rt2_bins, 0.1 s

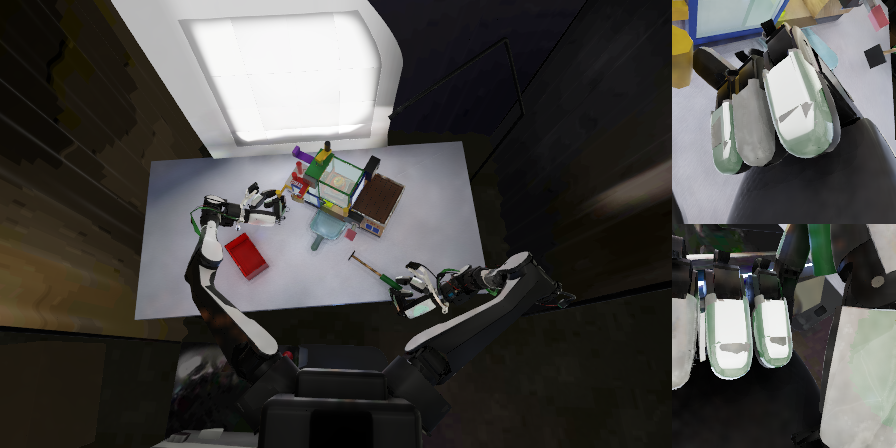R 220 -180 53, 44 22 -87, 79 -56 25, 19, tips 45 99 72, 49 54 77, 24 79 11, 36 79 -5, 51 78 -21. L 533 220 78, 80 -35 -49, -50 -84 -22, 17, tips 21 -97 66, 22 -51 69, 16 -78 7, 32 -76 -5, 50 -74 -17. Camera 6 18 1191, 35 0 -94, 1 -100 1

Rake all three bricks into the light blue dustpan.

0 127 138 130 126 126 121 255 128 128 128 128 128 128 128 128 128 128 128 128 128 128 128 128 127 128 128 128 127 255 128 128 128 128 128 128 128 128 128 128 128 128 128 128 128
